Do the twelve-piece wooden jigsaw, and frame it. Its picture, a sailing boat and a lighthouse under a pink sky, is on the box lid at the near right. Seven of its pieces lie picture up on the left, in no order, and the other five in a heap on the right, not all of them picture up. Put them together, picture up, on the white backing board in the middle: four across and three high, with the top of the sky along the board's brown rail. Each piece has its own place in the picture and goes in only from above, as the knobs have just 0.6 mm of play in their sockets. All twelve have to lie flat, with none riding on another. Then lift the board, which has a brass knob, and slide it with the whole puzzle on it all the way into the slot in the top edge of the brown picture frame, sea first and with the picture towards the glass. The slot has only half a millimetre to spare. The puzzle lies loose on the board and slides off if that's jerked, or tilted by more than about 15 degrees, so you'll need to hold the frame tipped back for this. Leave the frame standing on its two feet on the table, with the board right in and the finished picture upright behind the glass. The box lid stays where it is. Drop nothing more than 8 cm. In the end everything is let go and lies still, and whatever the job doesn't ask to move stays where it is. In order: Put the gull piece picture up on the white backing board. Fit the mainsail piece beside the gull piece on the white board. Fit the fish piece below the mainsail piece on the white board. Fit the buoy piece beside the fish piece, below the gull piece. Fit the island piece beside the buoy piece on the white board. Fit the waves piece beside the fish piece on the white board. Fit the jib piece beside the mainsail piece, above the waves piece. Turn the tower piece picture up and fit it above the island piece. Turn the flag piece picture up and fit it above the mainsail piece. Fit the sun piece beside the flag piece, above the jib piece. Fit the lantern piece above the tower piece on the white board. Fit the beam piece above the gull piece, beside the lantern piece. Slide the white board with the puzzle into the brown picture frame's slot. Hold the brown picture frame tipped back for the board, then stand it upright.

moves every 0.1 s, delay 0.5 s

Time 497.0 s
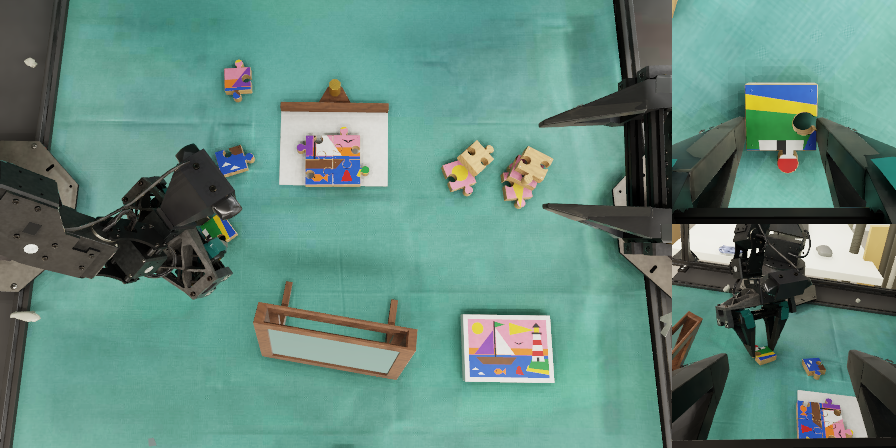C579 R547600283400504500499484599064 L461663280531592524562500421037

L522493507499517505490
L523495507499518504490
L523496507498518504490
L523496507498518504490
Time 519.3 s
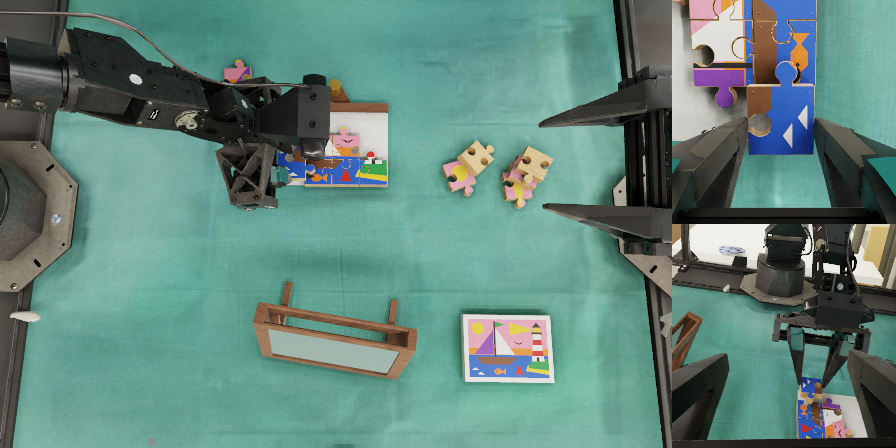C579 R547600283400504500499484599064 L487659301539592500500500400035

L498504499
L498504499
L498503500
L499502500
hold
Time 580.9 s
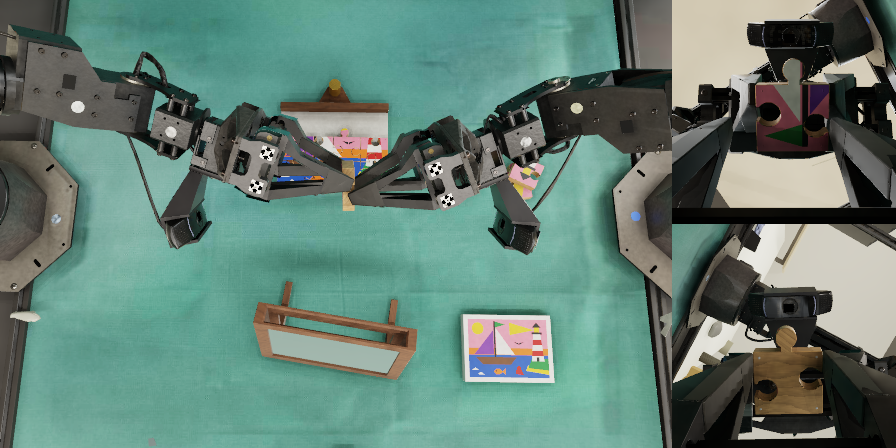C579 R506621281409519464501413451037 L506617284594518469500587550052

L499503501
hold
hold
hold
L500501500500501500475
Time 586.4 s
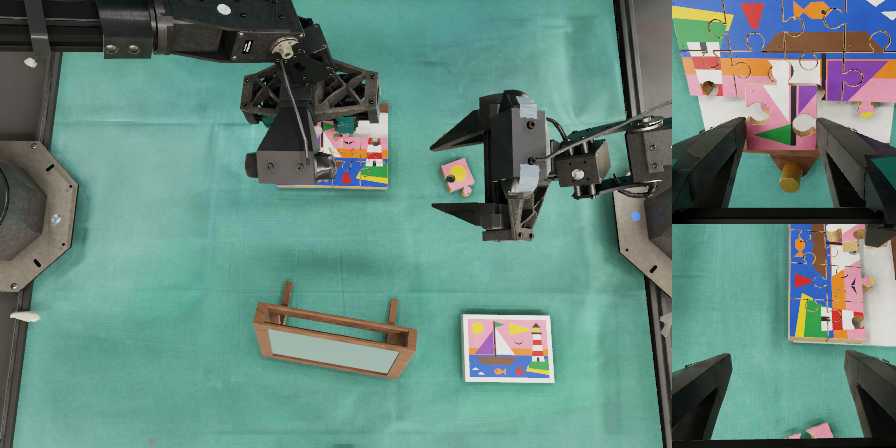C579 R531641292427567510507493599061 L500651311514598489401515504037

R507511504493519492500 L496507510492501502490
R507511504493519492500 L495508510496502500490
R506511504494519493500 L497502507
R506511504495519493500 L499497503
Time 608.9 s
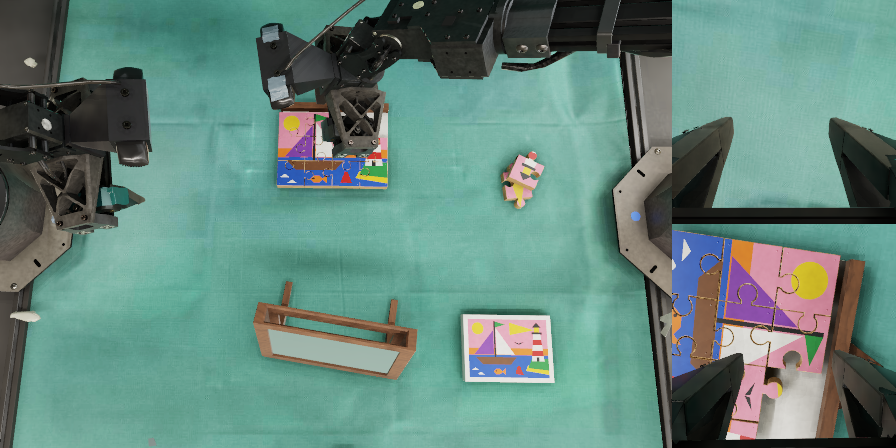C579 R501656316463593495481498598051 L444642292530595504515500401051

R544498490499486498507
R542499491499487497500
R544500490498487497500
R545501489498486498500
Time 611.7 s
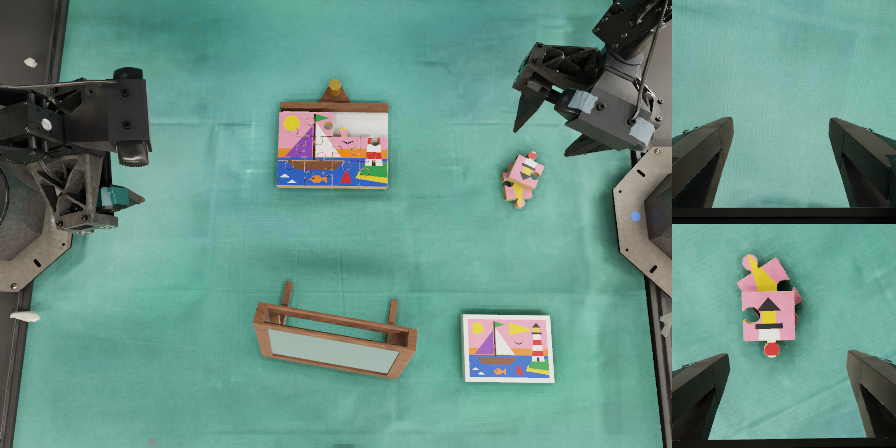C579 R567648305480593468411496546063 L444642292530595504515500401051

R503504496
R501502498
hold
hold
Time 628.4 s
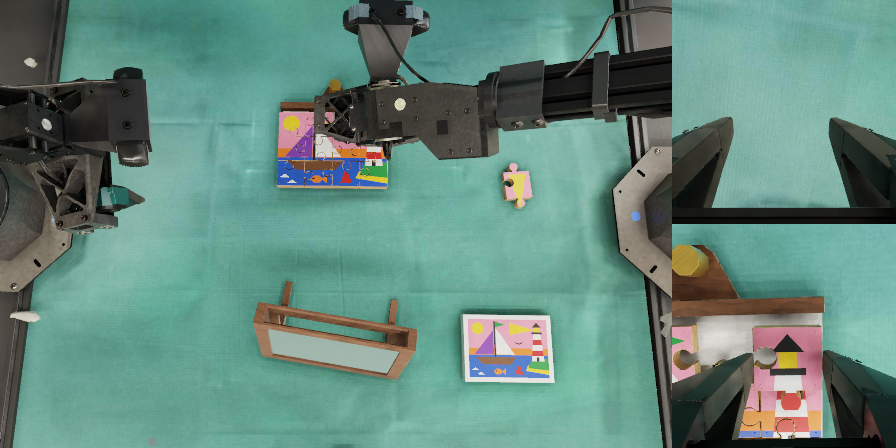C579 R516660318501592539600500497036 L444642292530595504515500401051

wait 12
R498496499
R495491496
R494492497
R493494497
R493495497
R494495497
R495497498
R496499499
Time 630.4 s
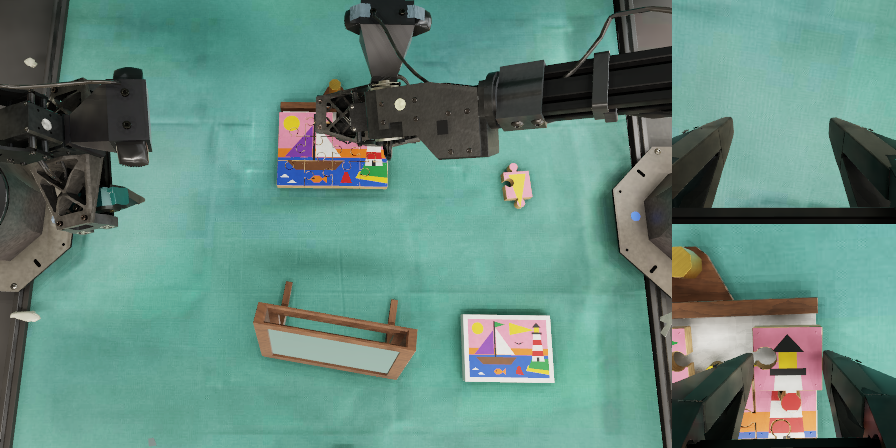C579 R517660318503592539600499495036 L444642292530595504515500401051

R497500499
R498501499
R499501500
R500501500
R501502500
R502503500
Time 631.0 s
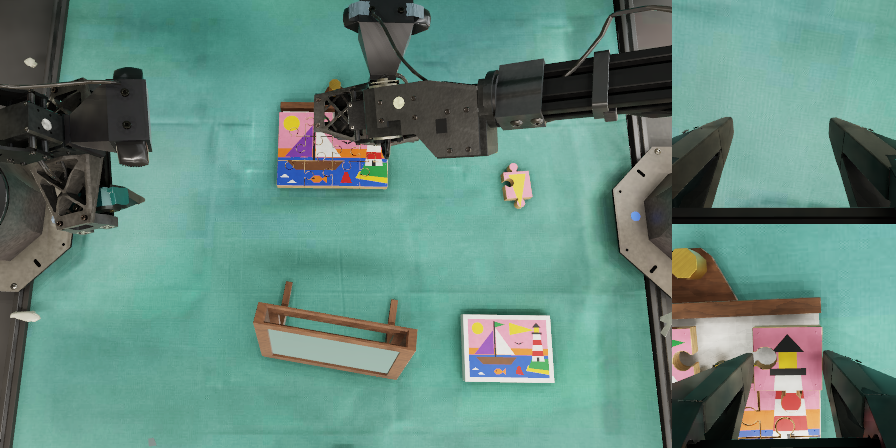C579 R516659318502592539600500495036 L444642292530595504515500401051

R503504501
R503504500
R502502501
R502502501
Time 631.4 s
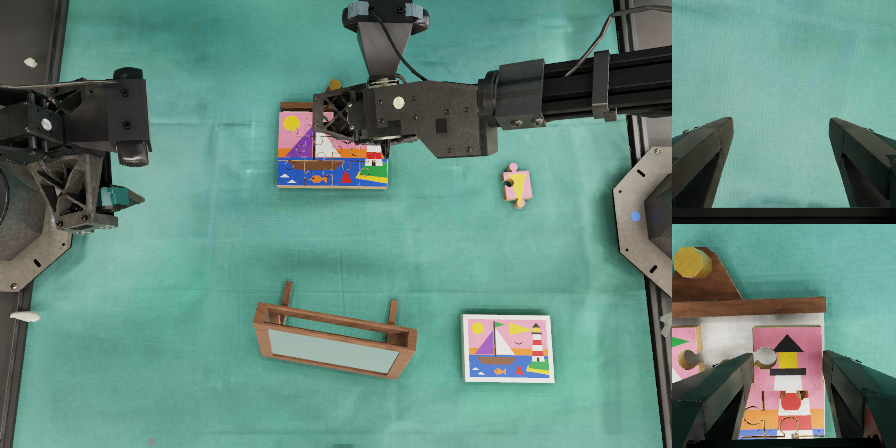C579 R515659318501592539600501496036 L444642292530595504515500401051

R502503501
R502502500
R501502500
hold
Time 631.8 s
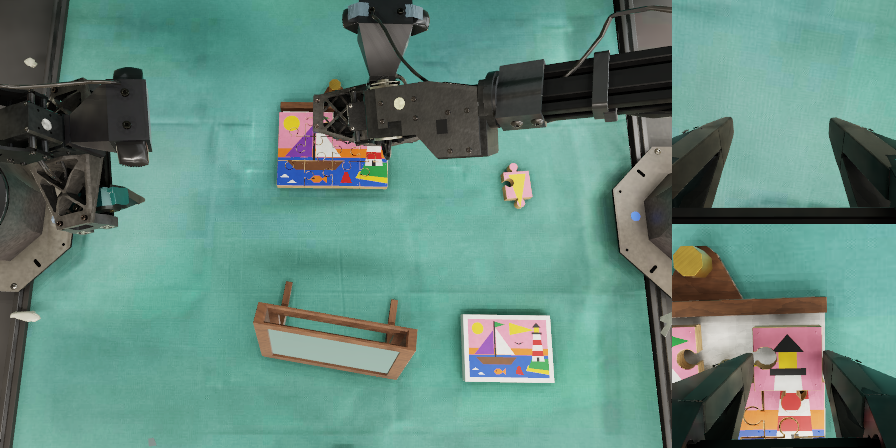C579 R516660318500592539600501496036 L444642292530595504515500401051

R501501500
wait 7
R499497498500501499490
R497493496
R496493496
R494494497
R493495496
R493495496
R494497497
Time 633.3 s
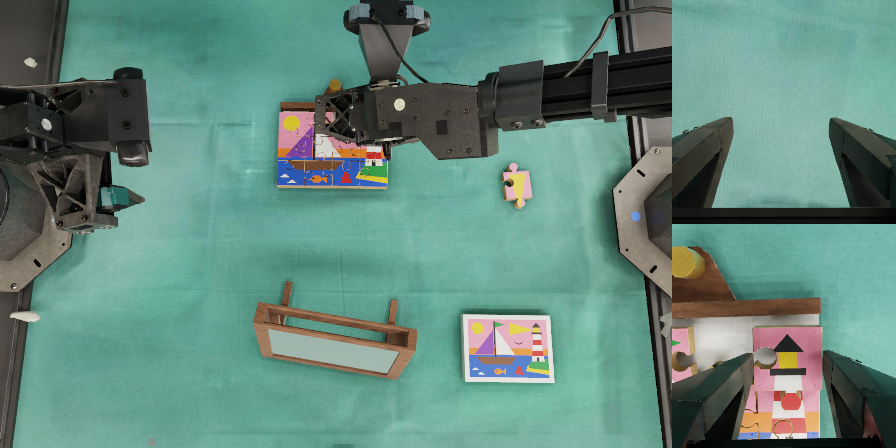C579 R517660318503592539600499495036 L444642292530595504515500401051

R495499498
R497500499
R498501500
R499502499
R501502501
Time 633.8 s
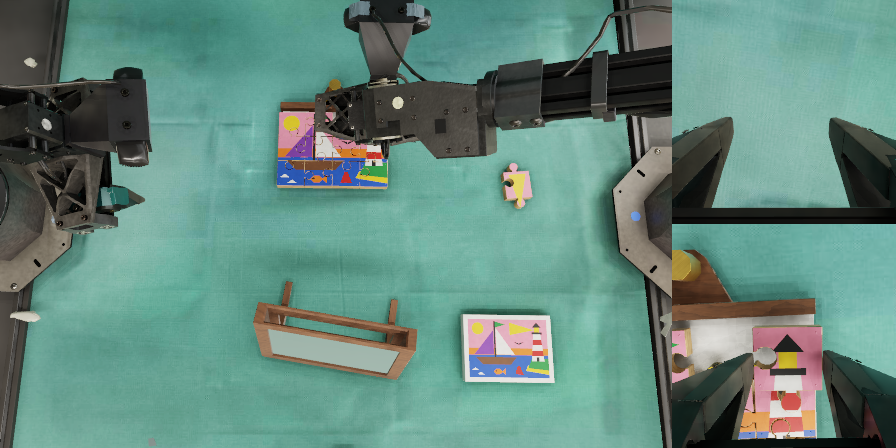C579 R517659318503592539600499495036 L444642292530595504515500401051

R502503501
R502503501
R502503500
R502503500
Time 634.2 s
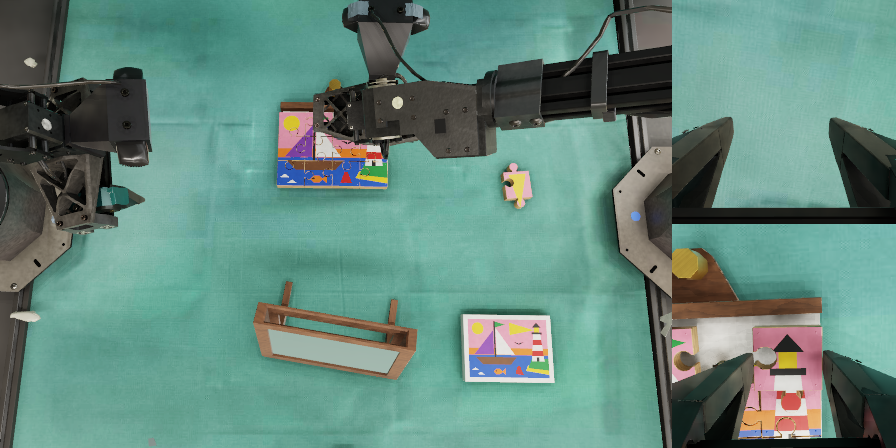C579 R516659318502592539600500495036 L444642292530595504515500401051

R502503500
R503503501
R502502500
R501502500
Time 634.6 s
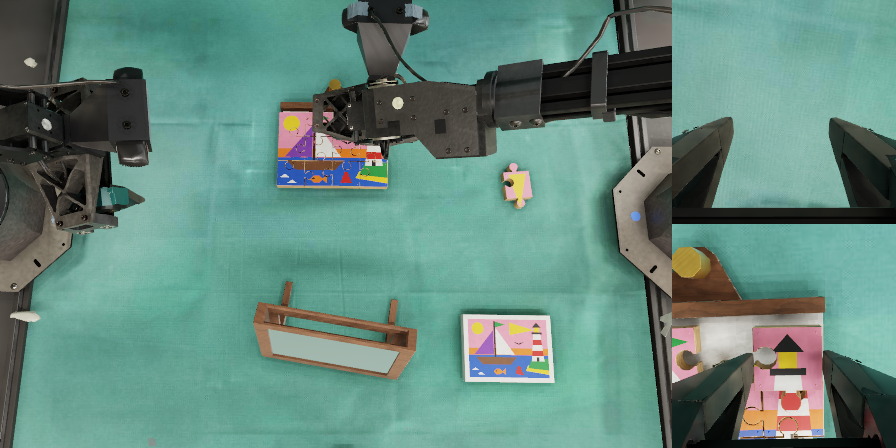C579 R516659318501592539600500496036 L444642292530595504515500401051

hold
hold
hold
hold
hold
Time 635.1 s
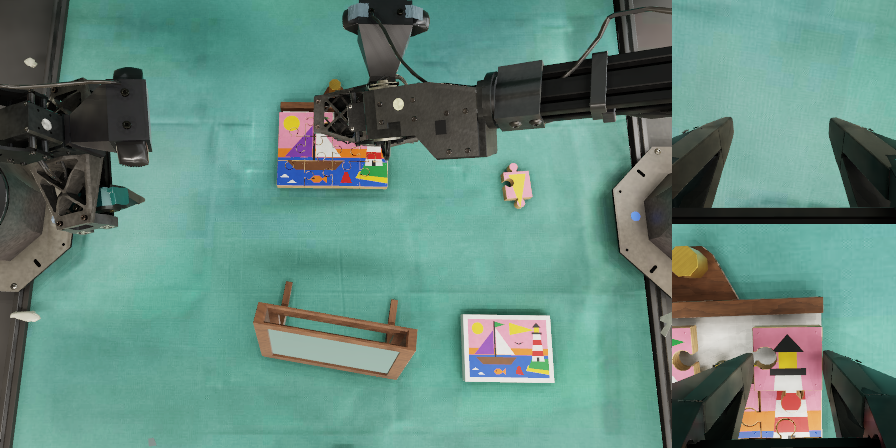C579 R516660318502592539600500496036 L444642292530595504515500401051

hold
hold
hold
R500501500
R502503500
R502504500
R501504500
R500502500
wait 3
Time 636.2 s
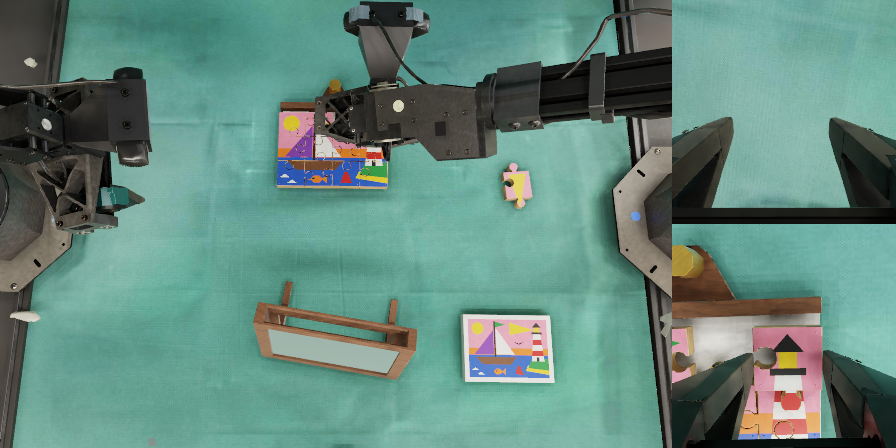C579 R516661318502592539600500496036 L444642292530595504515500401051

hold
hold
hold
hold
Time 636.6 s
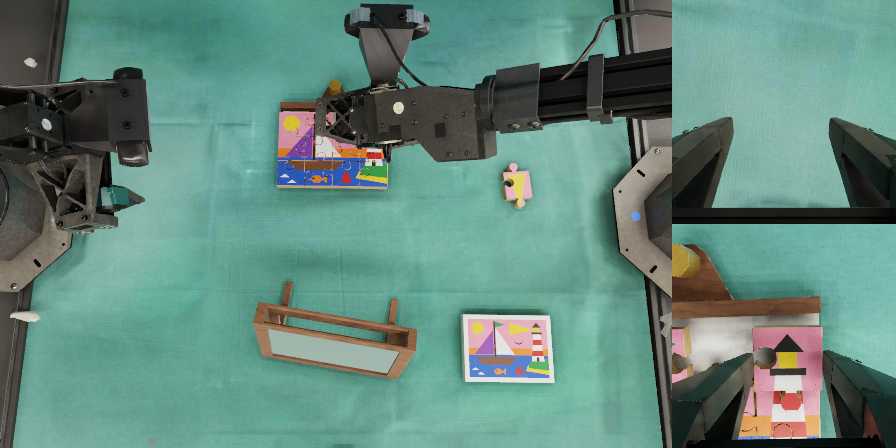C579 R517662318502592539600500496036 L444642292530595504515500401051

R500502500
R500504500
R499505500
R499505500
R500503500
hold
R500500500500500500514
R500499501500500500506
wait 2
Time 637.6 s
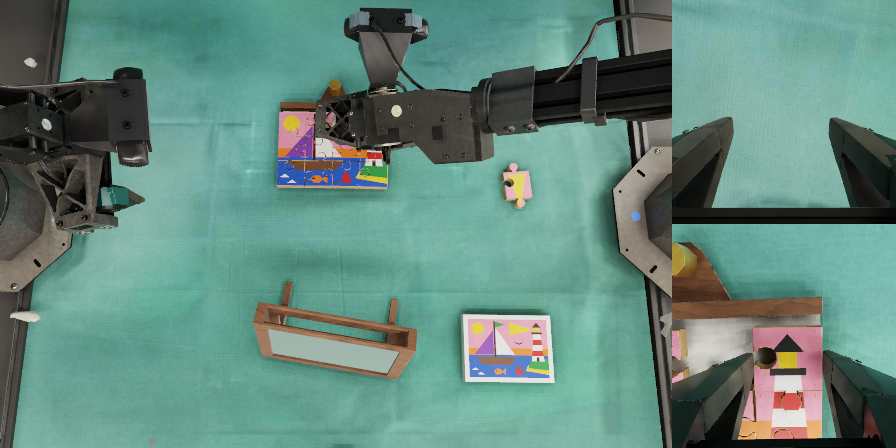C579 R517664318502592539600500496036 L444642292530595504515500401051

hold
hold
hold
R498494500500500502500
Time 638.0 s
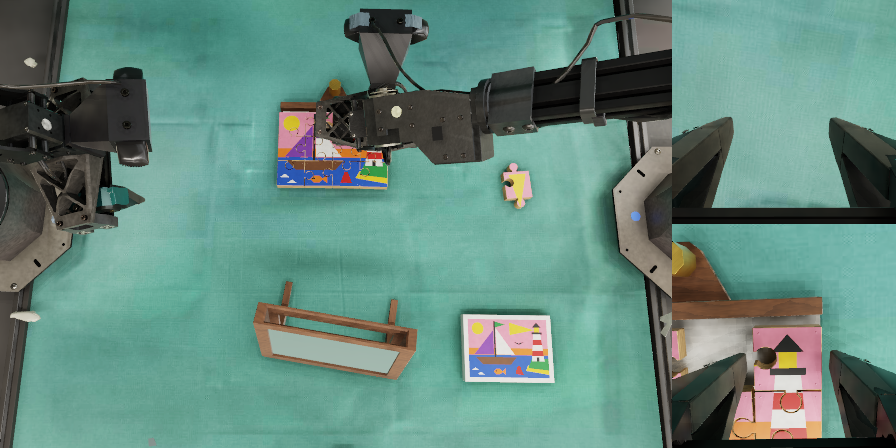C579 R517664318502592539600500496042 L444642292530595504515500401051

R496489500501500503500
R498484499
R500479498
R514481491500499503508
R527486486499498503508
R527490484499498502505
R527493482499497502510
R531495480499497502510
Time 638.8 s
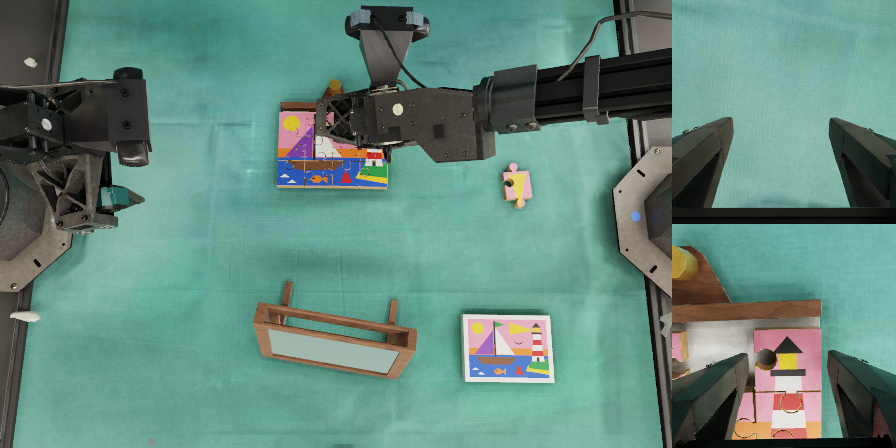C579 R517661318501592539600501495042 L444642292530595504515500401051

R535496480499497502506
R536497479499497502506
R537498479499497501506
R536499479499497501500
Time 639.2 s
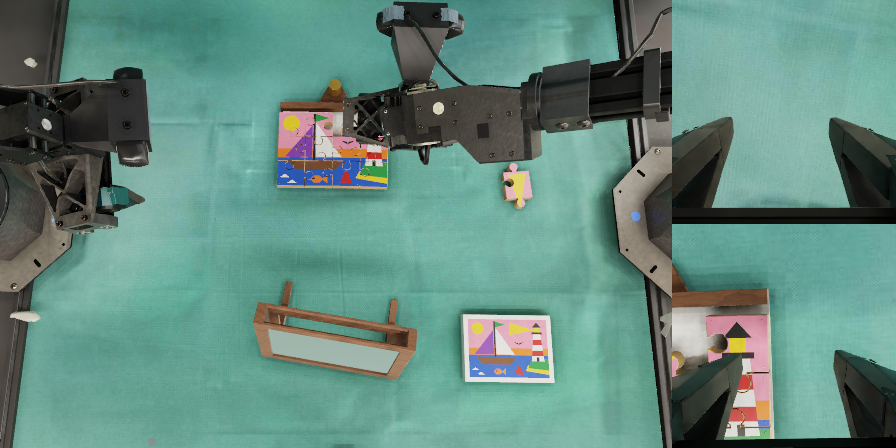C579 R527659315500592538600501496053 L444642292530595504515500401051

R537500479498496501500
R537500480498496501500
R535500481499497501500
R524502485
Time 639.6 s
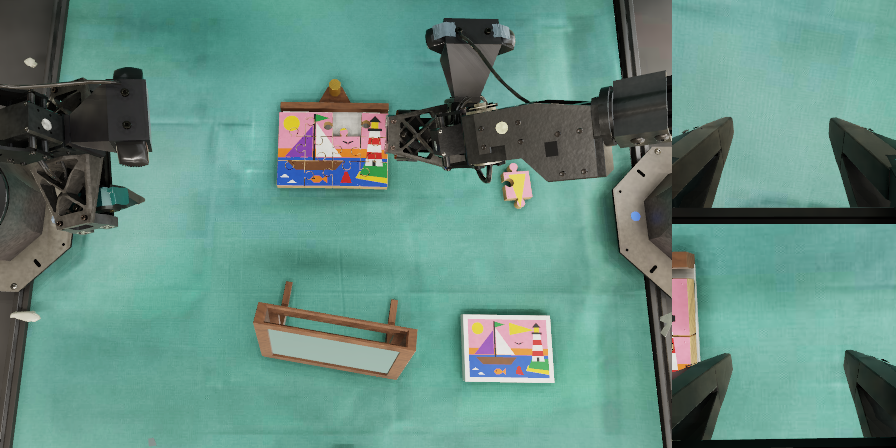C579 R540658309498593537600503498063 L444642292530595504515500401051

R520502487
R519502489499498500500
R518502490
R516503490
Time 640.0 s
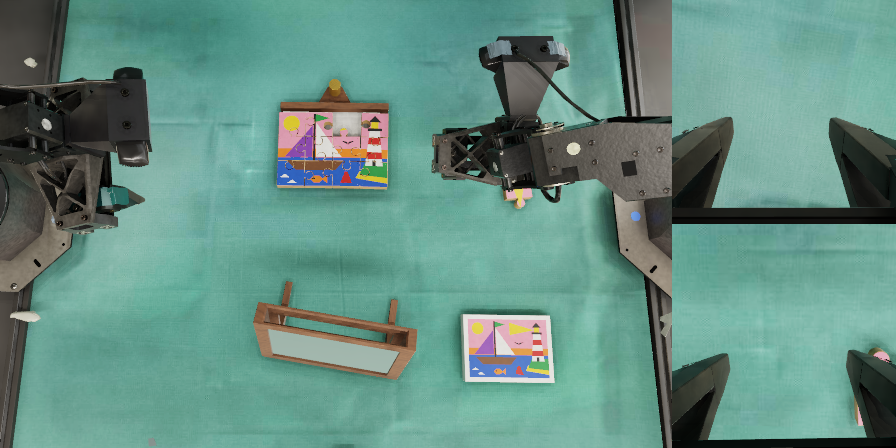C579 R553657303495593535600504502063 L444642292530595504515500401051

R514503491
R511502492
R511503493499499499500
R510503494
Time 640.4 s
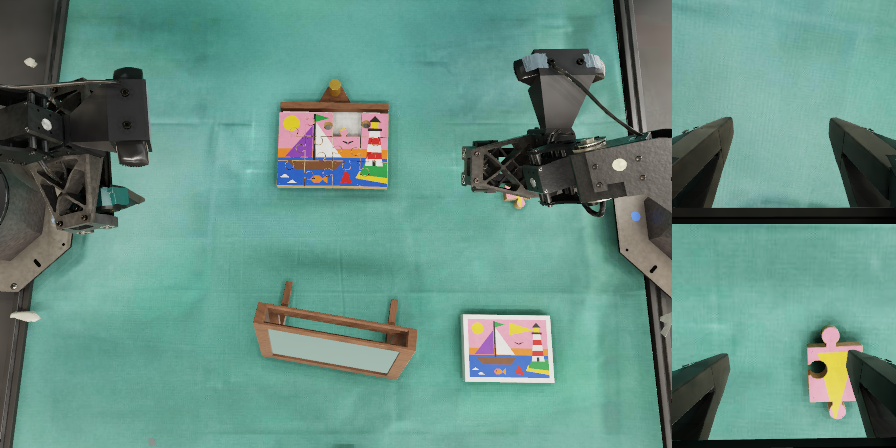C579 R559657300494593535600505503063 L444642292530595504515500401051

R510503494
R509503494
R507503495
R504503496
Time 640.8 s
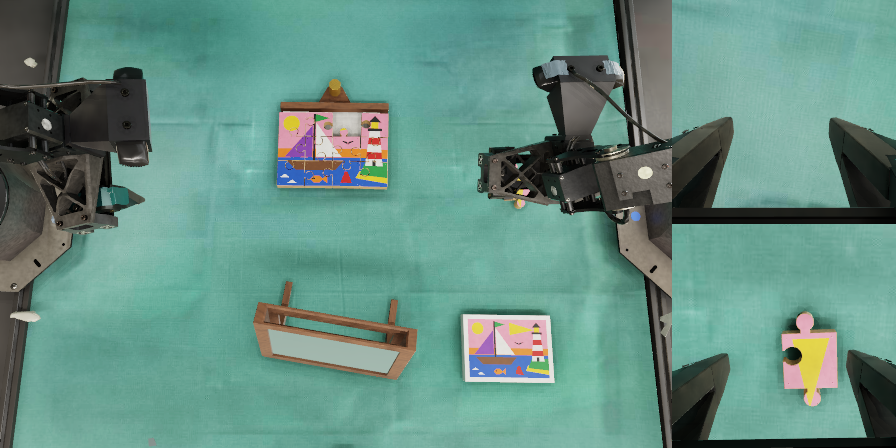C579 R563657298493594535600506503063 L444642292530595504515500401051

R503503496
R503503497
R503503497
R502503497
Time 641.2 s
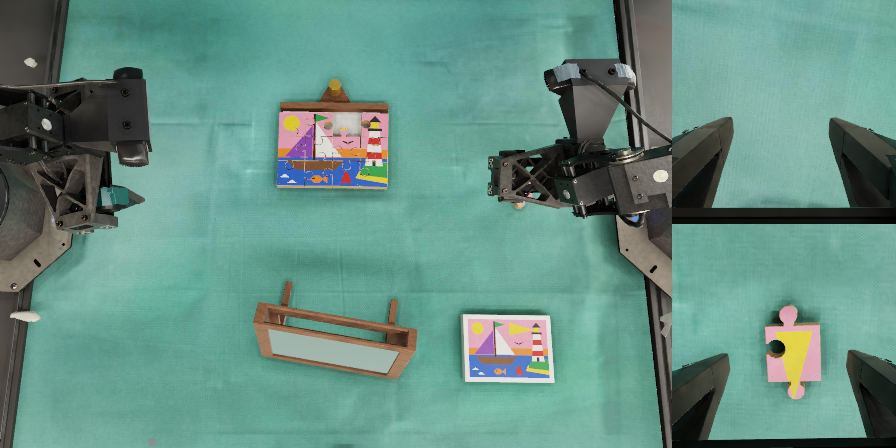C579 R565657297493594534600506504063 L444642292530595504515500401051

R502503498
R501502499
R501502500
hold
hold
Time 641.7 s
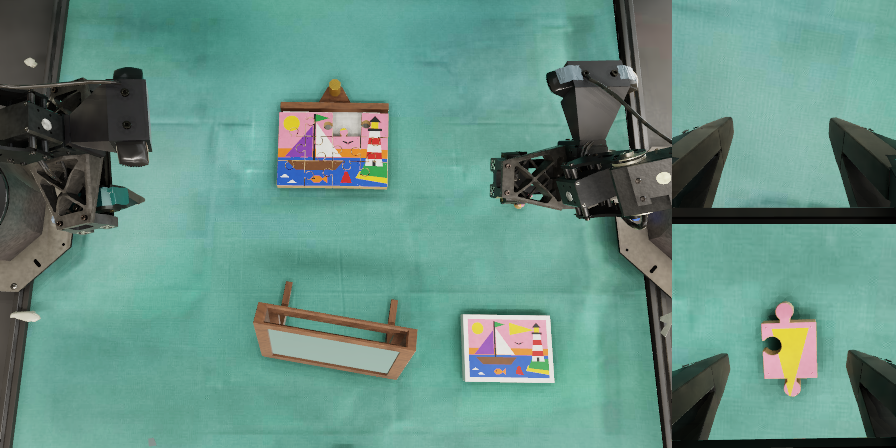C579 R565657297493594534600506504063 L444642292530595504515500401051

hold
hold
R500506499502499498496
R498510499504499497500
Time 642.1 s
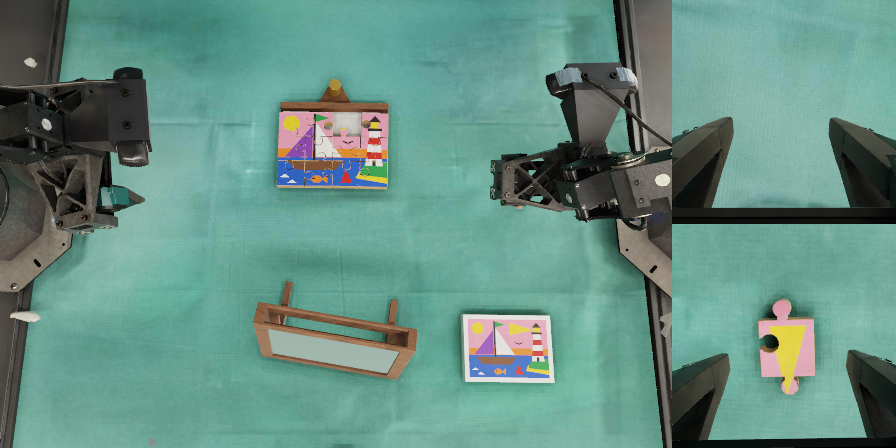C579 R566657297494594534600505504063 L444642292530595504515500401051

R497511499504498496500
R496509499504498497500
R496505500
R495504500
R495504501
R495506501
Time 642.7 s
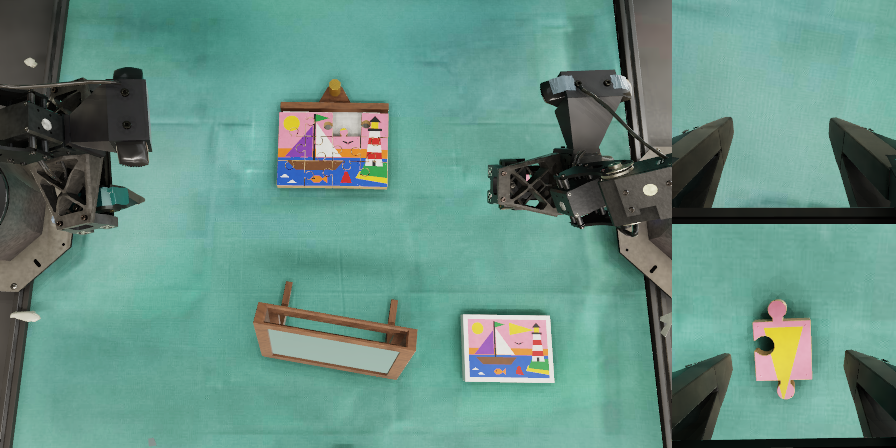C579 R566661296497593537600501505060 L444642292530595504515500401051

R497506500
R498504500
hold
hold
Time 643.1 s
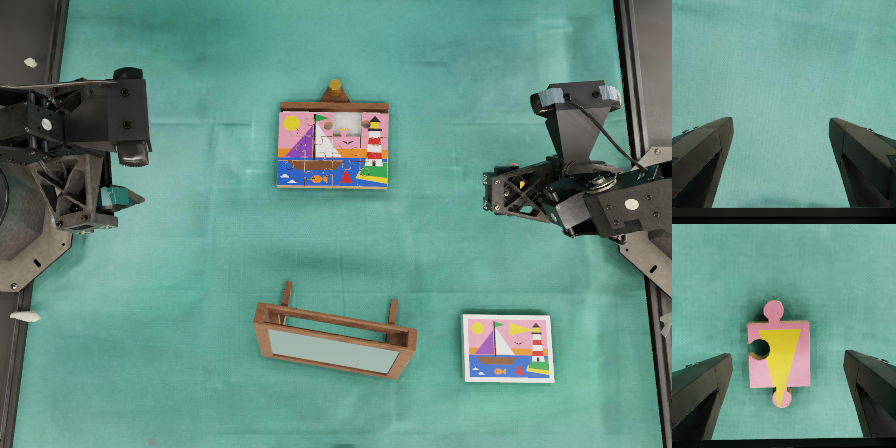C579 R566663296499592539600499505060 L444642292530595504515500401051

hold
hold
hold
hold
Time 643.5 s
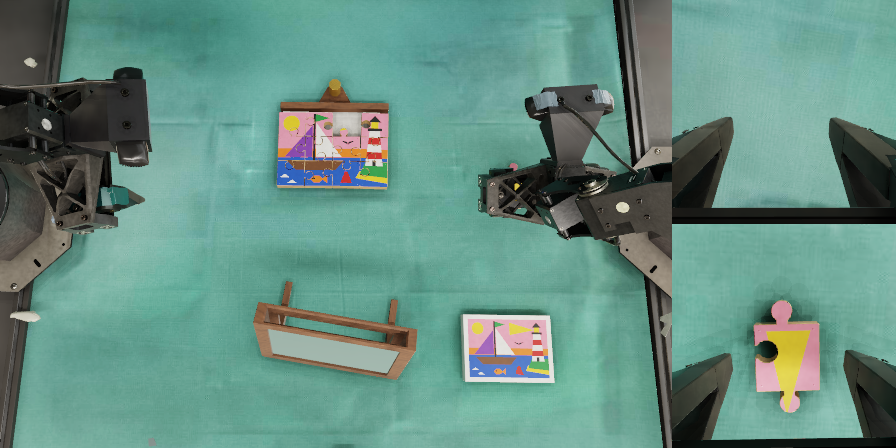C579 R565665296498592539600500505060 L444642292530595504515500401051

R500499500500500500464 L502500498500500496500
R500499500500500500464 L503499496499500492500
R499497500500500501478 L505500493499500487500
R497496500500500502491 L507501490498500484500
R498490500500500502491 L510500487497500481505
R498484500500500502491 L510500485496500479505
R494480501499497501490 L511500483495500478500
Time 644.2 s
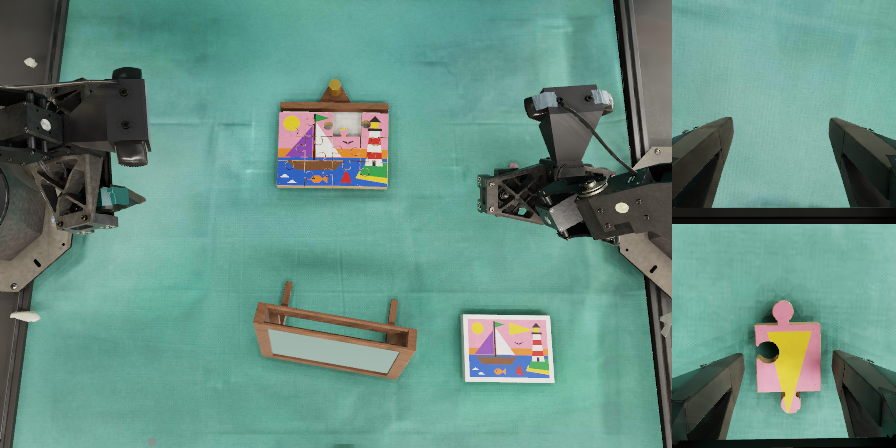C579 R565665296498592539600500506034 L445642292533594504515499401051

R487478502498494500490 L512500482495500478500
R476482506497488500490 L514499481493500478500
R470487510497484500490 L514499479492501478500
R466492511496482500490 L516499478491501479507
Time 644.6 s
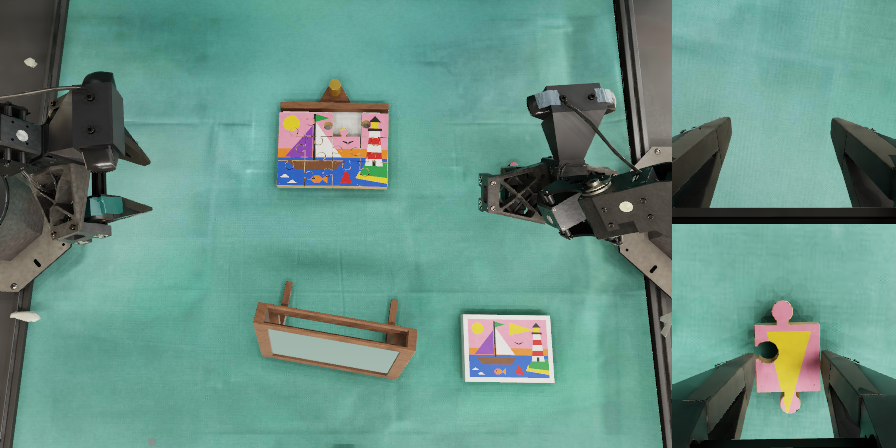C579 R566662296497592539600501505034 L448641288554584502514493401055

R465495511496482500490 L517499475491501480507
R464495511497482501490 L519500471491502481506
R462494512497481502490 L521500468490502480500
R463494511497482502490 L523500466492503480500
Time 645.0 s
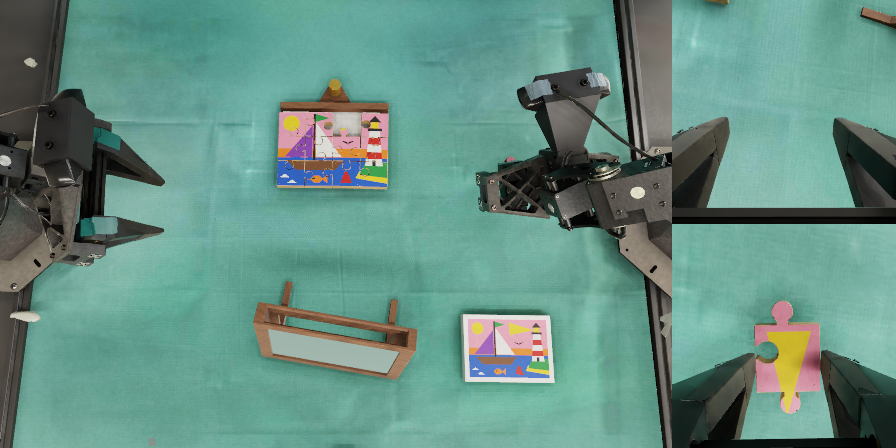C579 R560657298494593536598498521034 L453641281575567496511481402056

R464495512497483502490 L523499466494502480500
R473494509498489502490 L515499477497501486500
R472494509499488503490 L515496479498501484500
R468494510499484503490 L519494476498500480500
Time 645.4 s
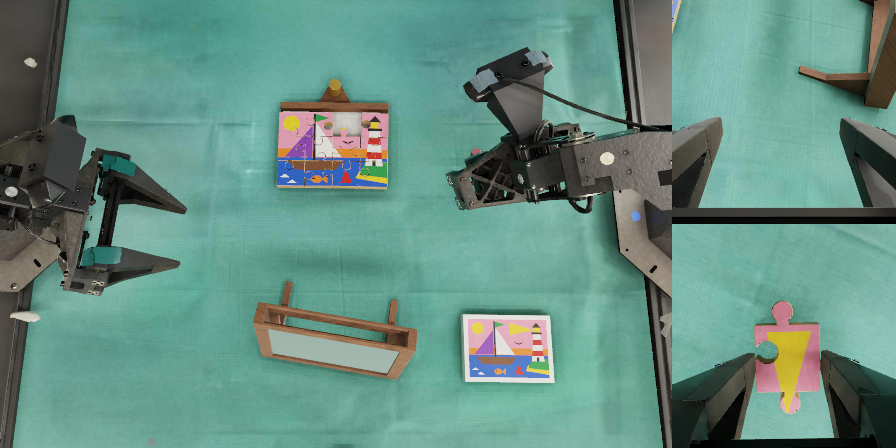C579 R550657301487595530589497546034 L461640271588545487503468405064

R463493512499481504490 L520494472499500477500
R461492513499481504490 L518494473499500476500
R461492513499482505490 L511495484499500484500
R462492513499482505490 L504495494499499492500
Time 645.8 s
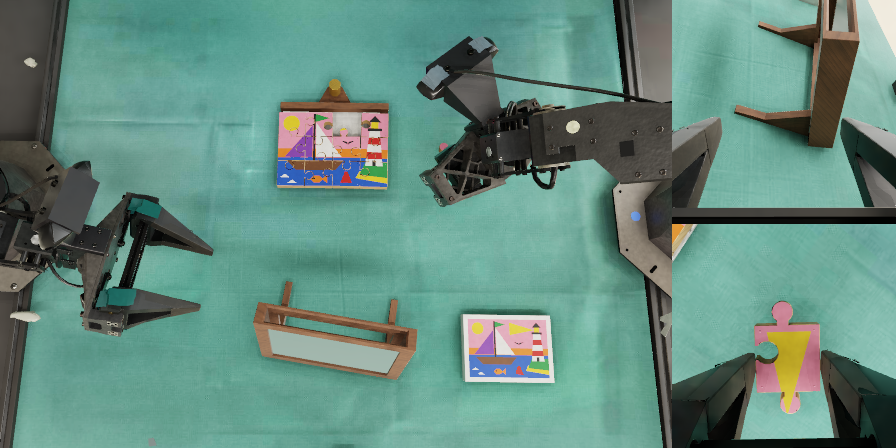C579 R541657303483596524578498563034 L467640261595526483494463407064

R461491514500482506490 L500496500
R461491514500481506490 L499497501
R461490514500481506490 L498497501
R461489514500482507490 L499497501
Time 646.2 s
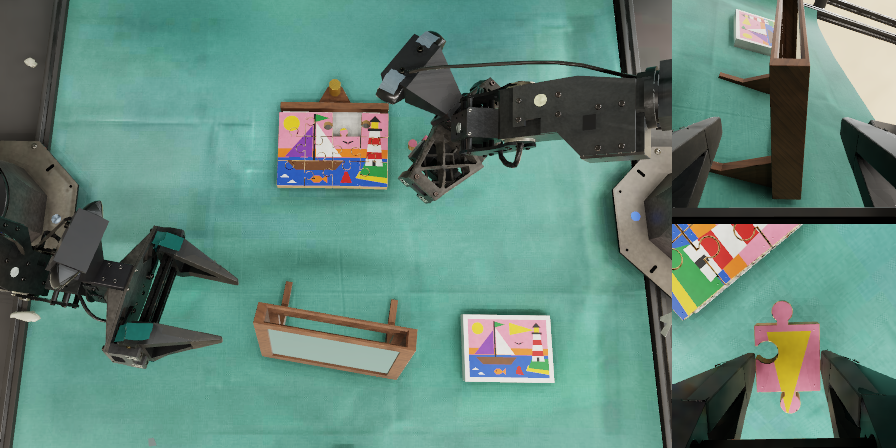C579 R531657306477596517558499581034 L474640252598502482484464408064

R462488514501483507490 L499498501
R464488513501485507490 L499497501
R472489511501489506490
R477491512501491506490
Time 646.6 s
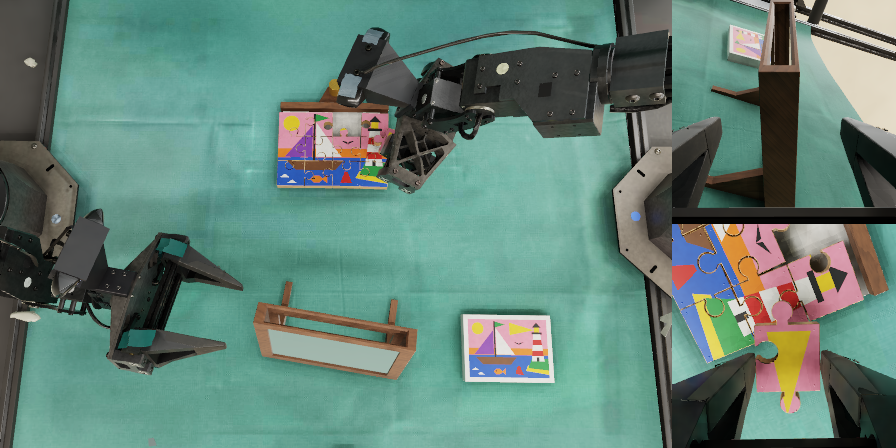C579 R519657309471595510534500594034 L474640252599501483485464408064

R480492512501492506490
R481493512501493506490
R485491511500497506490
R489492509500499505490
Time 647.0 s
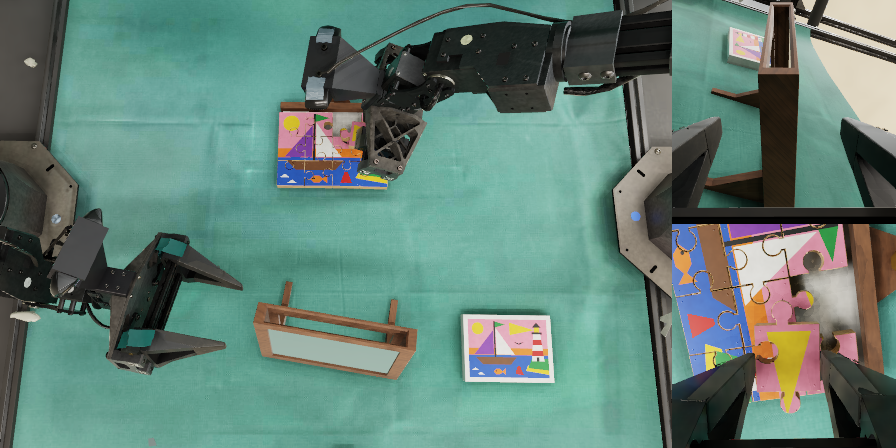C579 R510657312467594504513501599034 L474639252599500483485464408064

R492493510500501505490
R493494511501501505490
R495495511501502505490
R497497510500501504490
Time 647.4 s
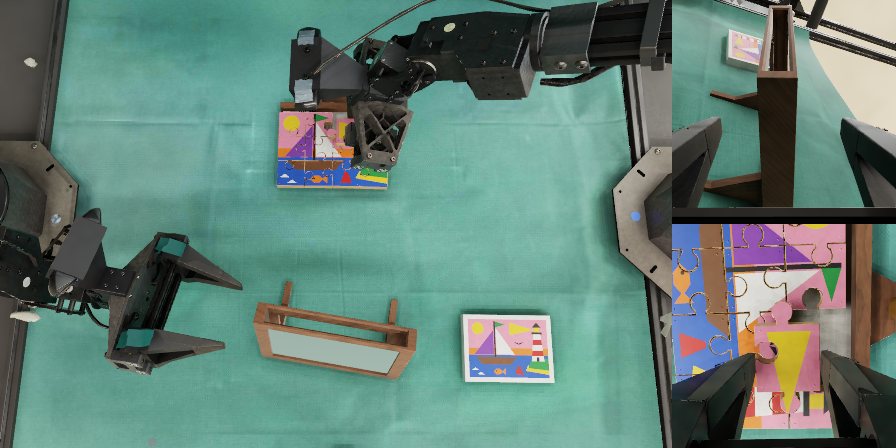C579 R506659314465594500503501600034 L474639252599500483485464408064

R498496507
R497494506
R497494505500502502490
R497493504
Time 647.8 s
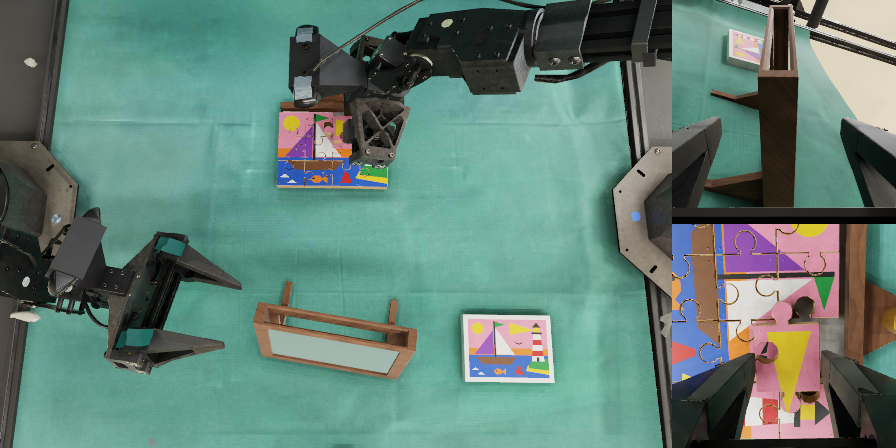C579 R505659315463593501502500600034 L474639252599500483485464408064

R497493504500502502490
R496492504500502503490
R496492504500501503490
R497493504
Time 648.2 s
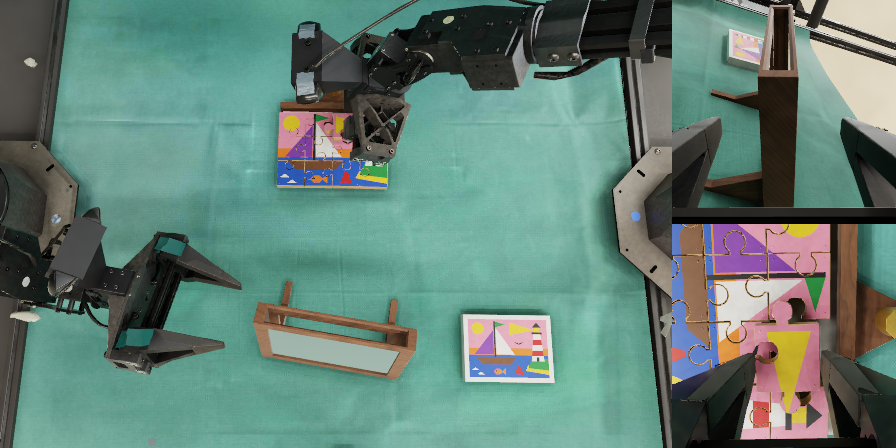C579 R506660316463593500502501600034 L474639252599500483485464408064

R497493503
R497493502
R497493501
R497495500
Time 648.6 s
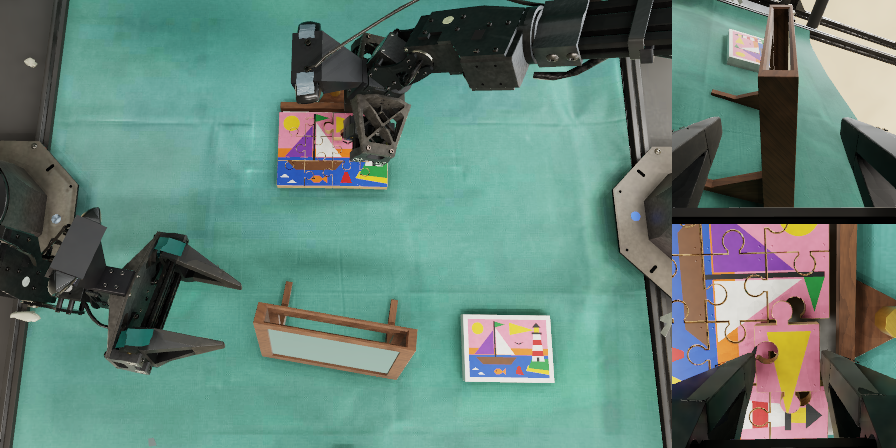C579 R506660316462593500503501600034 L474639252599500483485464408064

R498497501
R499498501
hold
hold
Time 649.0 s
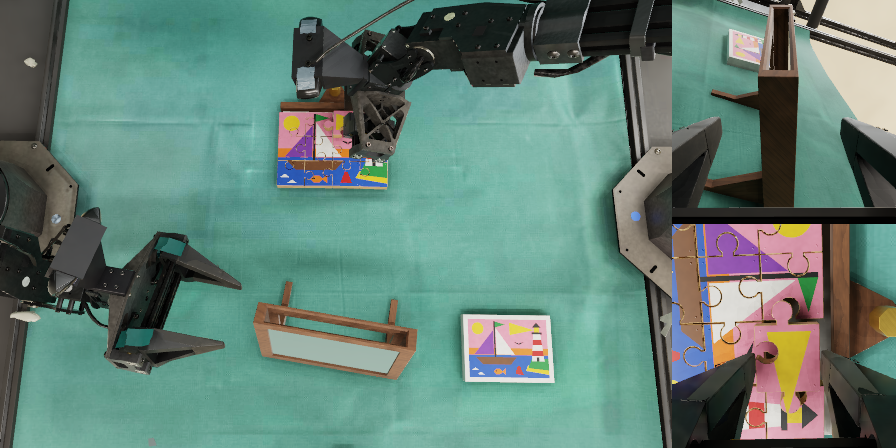C579 R506660317462592500504501600034 L474639252599500483485464408064

hold
hold
R500500500500501500490
R501501501
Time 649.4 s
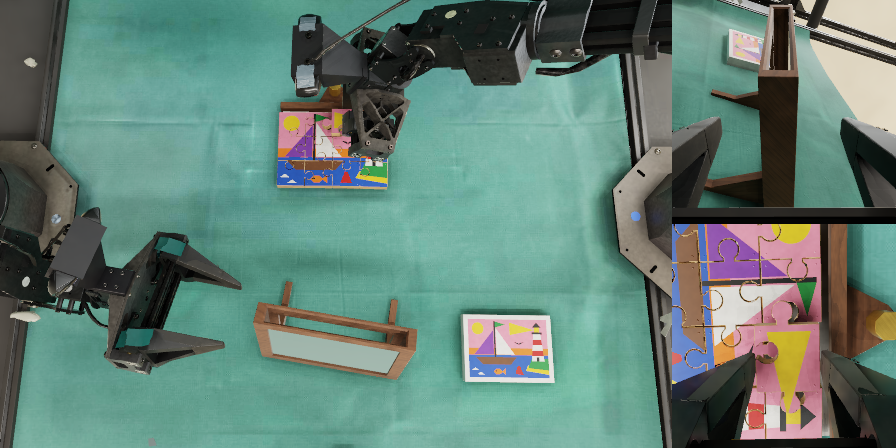C579 R505659317461592501503501600034 L474639252599500483485464408064

R501501501
R502502501
R503503501
R503504501
R503504501
R504505500
R503505500
R504505499
R504506498
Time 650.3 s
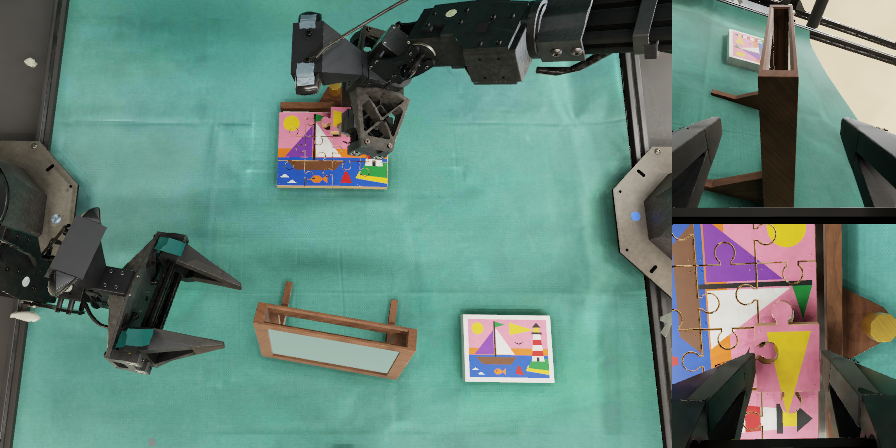C579 R505659318460592501504500600034 L474639252599500483485464408064

R504506499
R503505499
R503505499
R502503499
R501502500
hold
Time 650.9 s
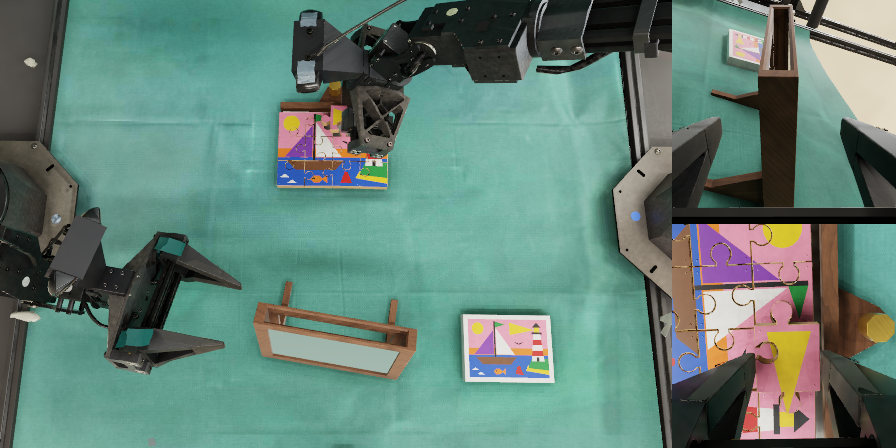C579 R505659318460592501504500600034 L474639252599500483485464408064

hold
R501502500
hold
hold
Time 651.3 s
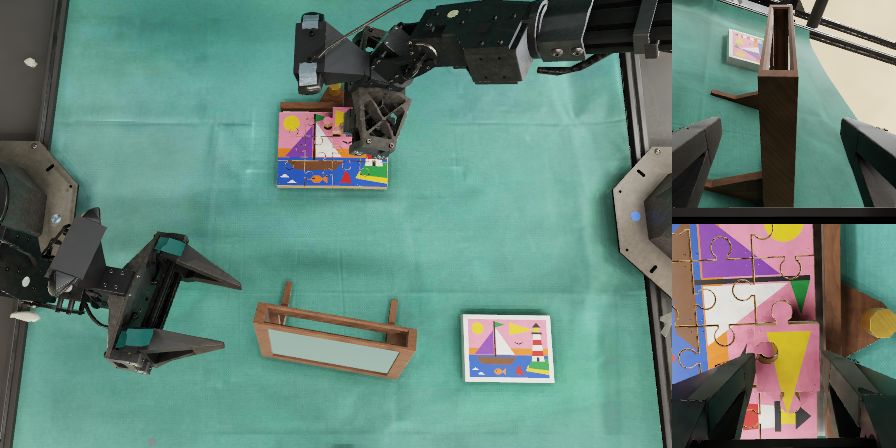C579 R506660318461592501504501600034 L474639252599500483484464408064

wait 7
R500503499
R500505499
R501506499
R501505499
R501503500
R501502500
hold
hold
